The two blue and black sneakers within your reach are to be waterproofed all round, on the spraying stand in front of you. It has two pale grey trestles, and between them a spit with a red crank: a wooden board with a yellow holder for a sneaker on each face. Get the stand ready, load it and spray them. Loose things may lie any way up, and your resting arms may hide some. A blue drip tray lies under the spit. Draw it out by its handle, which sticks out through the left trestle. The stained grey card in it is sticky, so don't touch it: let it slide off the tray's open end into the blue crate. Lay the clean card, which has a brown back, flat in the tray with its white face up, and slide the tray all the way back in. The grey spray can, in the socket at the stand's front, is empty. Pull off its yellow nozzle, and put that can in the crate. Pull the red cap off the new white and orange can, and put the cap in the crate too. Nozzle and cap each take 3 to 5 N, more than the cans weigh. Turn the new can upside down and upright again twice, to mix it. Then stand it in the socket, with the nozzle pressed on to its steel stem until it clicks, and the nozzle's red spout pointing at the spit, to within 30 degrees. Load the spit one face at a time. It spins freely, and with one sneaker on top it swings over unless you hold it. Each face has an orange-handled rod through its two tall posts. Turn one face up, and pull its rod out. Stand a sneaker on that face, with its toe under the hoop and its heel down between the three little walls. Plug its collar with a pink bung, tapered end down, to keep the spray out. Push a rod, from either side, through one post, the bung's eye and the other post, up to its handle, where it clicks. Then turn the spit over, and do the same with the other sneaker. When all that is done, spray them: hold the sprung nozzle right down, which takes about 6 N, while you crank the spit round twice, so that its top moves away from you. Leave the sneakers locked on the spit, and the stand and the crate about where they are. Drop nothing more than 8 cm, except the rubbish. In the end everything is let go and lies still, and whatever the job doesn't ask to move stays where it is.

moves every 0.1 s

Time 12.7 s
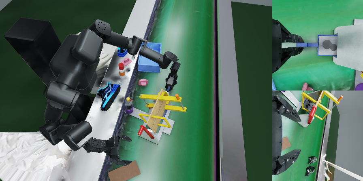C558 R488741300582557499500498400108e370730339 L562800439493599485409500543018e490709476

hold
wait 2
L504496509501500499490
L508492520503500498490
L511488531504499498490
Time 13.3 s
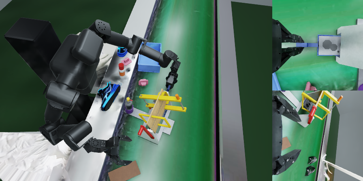C558 R488741300582557499500498400108e370730339 L564799444494599488409500542018e490708477

L512486533504499498490
L508490521
L507490521503499499490
L508488527504498498490
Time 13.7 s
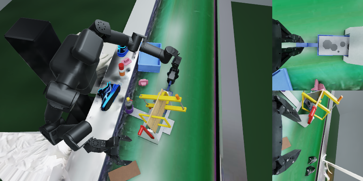C558 R488741300582557499500498400108e370730339 L567795454497600492409500541018e491706481

L507490523503498498490
L503493523501497499490
L501494527501496499490
L502495524501496500490
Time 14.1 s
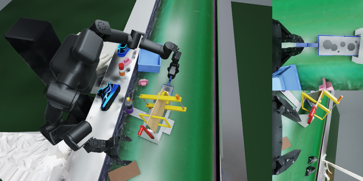C558 R488741300582557499500498400108e370730339 L569792465498600495407500536018e489705487

L497496522501495500490
L493496527500492500490
L494498522500494500490
L489485520500493500490
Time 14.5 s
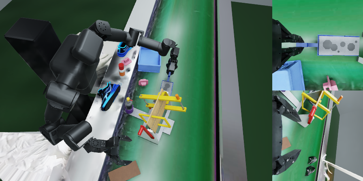C558 R488741300582557499500498400108e370730339 L567790475498600496404499527018e486704494

L483469520499490499490
L482460533500490499490
L482459533500494500490
L486460536500497499490
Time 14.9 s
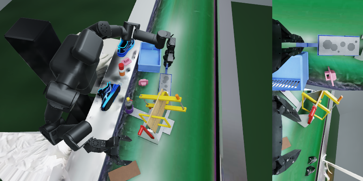C558 R488741300582557499500498400108e370730339 L560775487499600496401500516018e477701508

L489460540500498499490
L489464543
L490466545501499499490
L490475541e487472523
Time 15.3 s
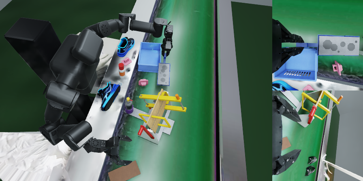C558 R488741300582557499500498400108e370730339 L556761505500600496401500514018e471693519

L491481535e489474518
L491486532502500500490
L492488533
L492489534
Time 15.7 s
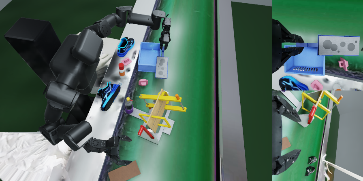C558 R488741300582557499500498400108e370730339 L552756518500600498401500514018e467685525

L494492525
L494495525
L493497529501500500490
L491495538
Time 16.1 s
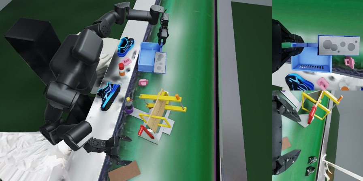C558 R488741300582557499500498400108e370730339 L550754530500600499401500514018e465681527

L495496523
L494501524
L493505529500499500490
L493503527
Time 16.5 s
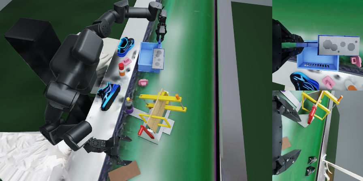C558 R488741300582557499500498400108e370730339 L547755540499600500401499512018e464679528

L493501526502499499490
L492501530
L489501532503499500490
L489496529504499499490
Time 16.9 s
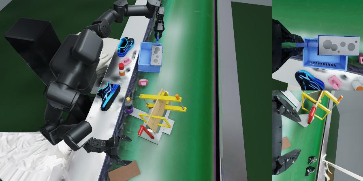C558 R488741300582557499500498400108e370730339 L544755552501600503401500512018e463677529

L486491530505500499490
L485490530505500500490
L485489528506500500490
L485486528507500500490
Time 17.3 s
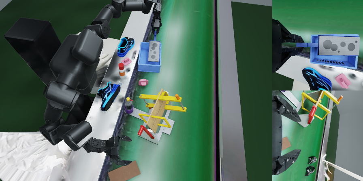C558 R488741300582557499500498400108e370730339 L538751564502599510401501512018e459669531

L486485526507500501490
L487483526509500500490
L487477530513500499490
L488471531517500500490
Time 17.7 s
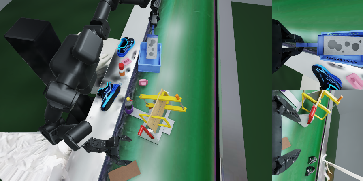C558 R488741300582557499500498400108e370730339 L534742576504596526401501511018e456656533

L492472525518501500490
L497477516515501499490
L499481511512501499490e497477495
L501491504506501500490e500487496
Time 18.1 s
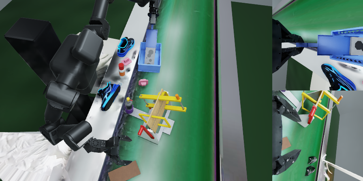C558 R488741300582557499500498400108e370730339 L533734583506590544401501511018e453645531

L500497501
hold
hold
L500494505501500500490
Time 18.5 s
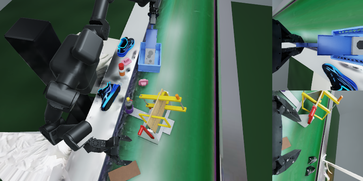C558 R488741300582557499500498400108e370730339 L533733583505589545401500512018e454644531

L501488512502500499490
L502481519503500499490
L503478522504500499490
L503480519503500500490
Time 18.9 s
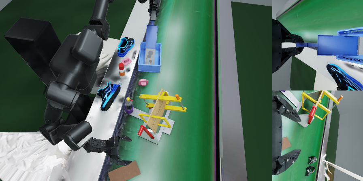C558 R488741300582557499500498400108e370730339 L534726590506587549401500512018e454644531

L502485515502500500490
L501493507
hold
hold
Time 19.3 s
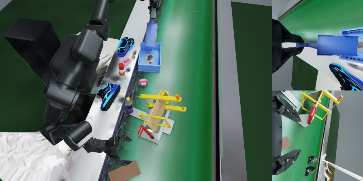C558 R488741300582557499500498400108e370730339 L534724593506587550401500512018e455644531

hold
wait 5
L506502489499498500490
L511503478497496499490
L515507468495496499490
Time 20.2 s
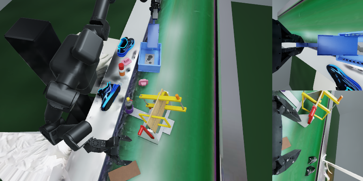C558 R488741300582557499500498400108e370730339 L537724588505588548400501508018e456645531

L516508467495496499490
L517508465495496498490
Re495496493 L510506477497498499490
Re494495492 L510506477497498500490
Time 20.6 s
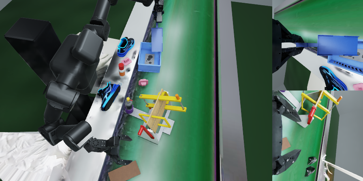C558 R488741301582557499500499400108e369730338 L542726577504590544400503502018e458648531

R498501498 L512507472496496500490
L516509465495496498490
L510506477497497499490
L508507476497497500490
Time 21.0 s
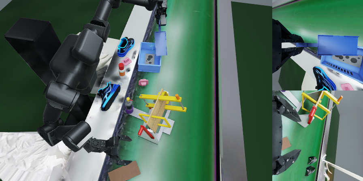C558 R488741301582557499500498400108e368729337 L547727566503592540400505496018e461652530

Re496496493 L510509471496496499490
Re495495492 L512511464495496499490
R499500498 L507508478497497500490
L506507478498498500490
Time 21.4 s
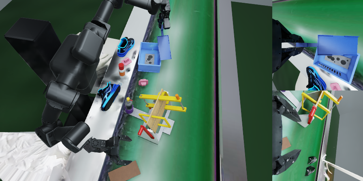C558 R488741300582557499500498400108e367728335 L550731555503594534401506490018e465652528

L507511472496496499490
L510511465495496499490
Re496496494 L506508478497497500490
Re495495493 L504509478498497500490
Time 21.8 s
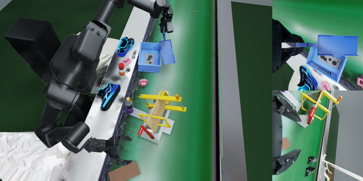C558 R488741301582557499500498400108e366727334 L553734544502596529402507484018e470650525

R499501498 L504513472496495499490
L506514465495496499490
L504509478497497500490
L502510478498497500490
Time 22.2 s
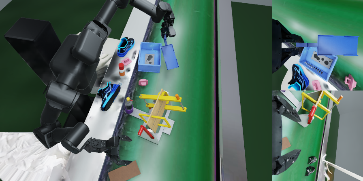C558 R488741300582557499500498400108e366727333 L555738533502597524403507477018e474649522

L503514472496495499490
Re494495494 L502516465495496499490
Re494494493 L502510479497498499490
R498501499 L500511478497497499490
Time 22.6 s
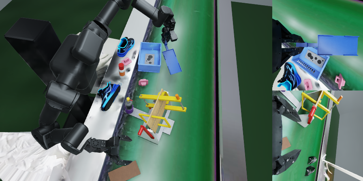C558 R488741300582557499500498400108e364725331 L556743522502598519405508471018e477649519

L500515472496495499490
L500518466495496499490
L500512479497497499490
L498512479497497500490
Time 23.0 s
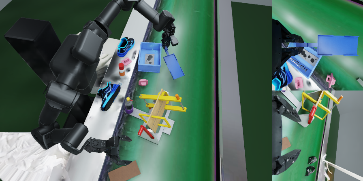C558 R488741300582557499500498400108e364725331 L556749512503599513407508464018e481651517

Re496495494 L498516472496495499490
Re495494493 L497519467495495499490e508512495
R499501498 L498513479497498500490e505511498
L496514479497497499490
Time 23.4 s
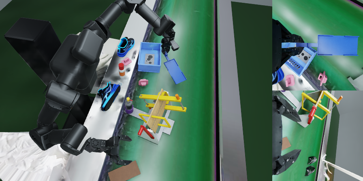C558 R488741301582557499500498400108e363724330 L555755501504600509409507459018e484654515

L495519475496495499490
L492522469494495500490
L496514481497497499490
L495514482497497499490
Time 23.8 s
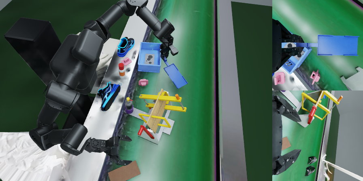C558 R488741300582557499500498400108e363724329 L553762492505600504412506453018e485657514

Re496495495 L492519475496496499490
Re496495494 L490523471495496499490
R499501499 L493515481497497500490
L492515482497497500490
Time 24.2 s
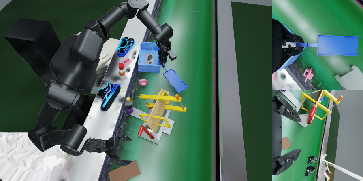C558 R488741300582557499500498400108e362722328 L550769483506600499415505447018e487661513

L491519478496496498490
L487524474495495499490
L490516483496497500490
L491516484497497500490
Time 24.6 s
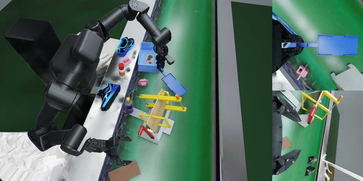C558 R488741300582557499500498400108e362722328 L545776475508600494418503442018e487665512

Re497496496 L491519478496496498490
Re496495495 L486524474495496499490
R499501498 L490516483497497500490
R495507495500499502500 L492519485498498500490
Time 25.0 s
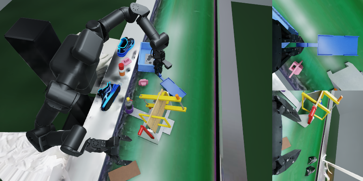C558 R488741300582557499500498400108e361721326 L541784467510599490421502438018e488669511

R490514492499497504500 L493524482497497498490
R490514491499498504500 L491525484497497499490
R486520489499497506500 L494523493
R483525485498495508500 L499521497
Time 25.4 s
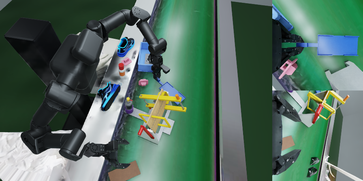C558 R483748297578563503506497400108e357716323 L539793461511599487423500436018e489674509

R480528483498495509500 L500522501
R480528484499495509500 L500518502
R480529483499495509500 L500514502
R480529482498495509500 L501512501
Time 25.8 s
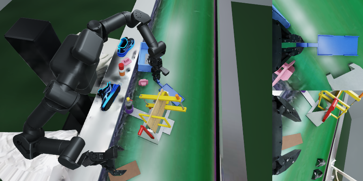C558 R476759290570572507514497401108e354709317 L539799461511599488423501436018e490677507

R487519489499497505500 L501508501
R486520491499497506500 L500503501499499500525
R483525488499495507500 L500501501499499500525
R480529484498494509500 L500501502500500500521
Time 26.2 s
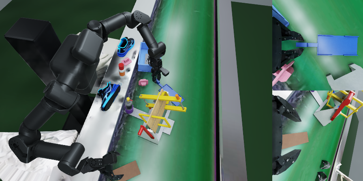C558 R470768285562577510520497402108e353704313 L539800461511598487423500436037e490677507

R486520489499497506500 L500501502500500500508
R487518490499497506500 L500501502
R484524488499495507500
R480529484499494509500
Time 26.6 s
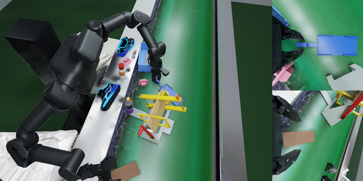C558 R464776281554583513526497404108e354700308 L539800461511598487423500436041e490677507

R486519490499497506500
R487518490499497506500 L500495502
R485522489499495506500 L499491503
R484523487499495507500 L499489501
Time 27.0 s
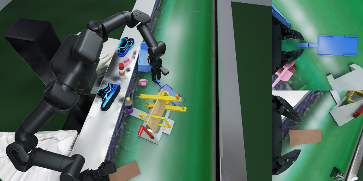C558 R458785276546588514532499405108e356698304 L538799462511599487423500436041e489676508

R488517492499497505500 L500492500
R493512494499498503500 L500488500
R494510495500498503500 L499485501
R495508495500498503500 L500485501
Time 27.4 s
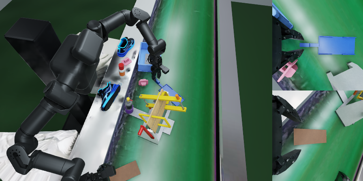C558 R454790273541590515535500406108e358696301 L538794463511599487423500436041e488674510

R496506496 L500488500
R497505497499499501500 L500490500
R498503499 L500492500
L500493500
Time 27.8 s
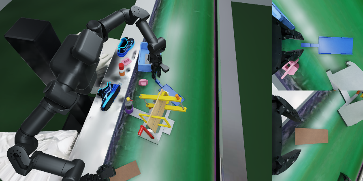C558 R453791273540591515536500407108e359696301 L538791463511599487423500436041e487673511

L500493500
L500493499
L500493500
L500494500
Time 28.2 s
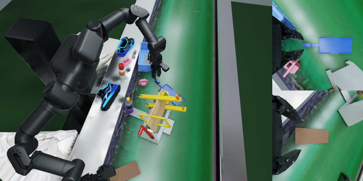C558 R453791272539591515536500407108e359696301 L537789463511599487423500436041e487672512

L500496499
L500498499
hold
hold
R504509502
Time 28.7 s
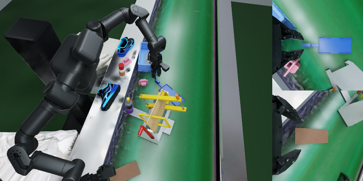C558 R453792273540591515536500407108e359696301 L537788463511598487423500436041e487672512

R508518504
R506514504
R506512503
R506513502
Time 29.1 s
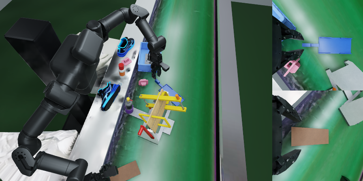C558 R456798274540591515536500407108e362699300 L537788463511598487423500436041e486672512

R506514503
R505511502
R503506501
R502505500501500500492
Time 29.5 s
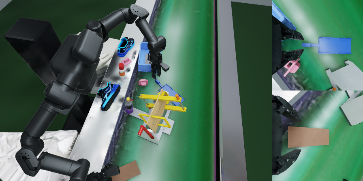C558 R458801275540591515536500407108e364701300 L537788463511598487423500436041e486671512

R502506500501500500492
R502506501500500501494
R503506501
R503506500
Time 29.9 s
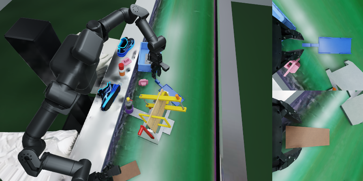C558 R459804276539591516536500407101e366702300 L537788463511598487423500436041e486671512

R502505500
R501502500500500500493
R500501500500500499493
R500501499500500500487
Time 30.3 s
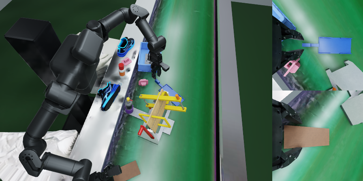C558 R460805276539591516537500407095e367703300 L537788463511598487423500436041e486671512

R498502499500501500490
R499501499500500500460
R499501500500500500460
R499501500500500500460
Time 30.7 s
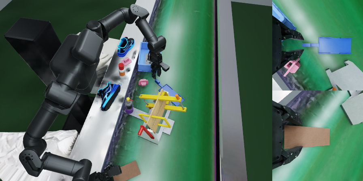C558 R460805276540591515537500407090e367703300 L537788463511598487423500436041e486671512

R499501500500500500460
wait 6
R499488500
R499475500
R506463512498496493490 L496494492498499503540
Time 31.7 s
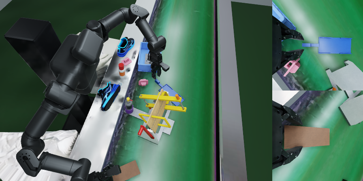C558 R460799276541590515537499407090e363701301 L537788463510599487424499436046e487671512

R511459524496492486490 L492489484496499506540
R511464538494489481490 L489479472492500509540
R512467544493487477490 L485473466490500512539
R512469549493486476490 L484469462489499513528
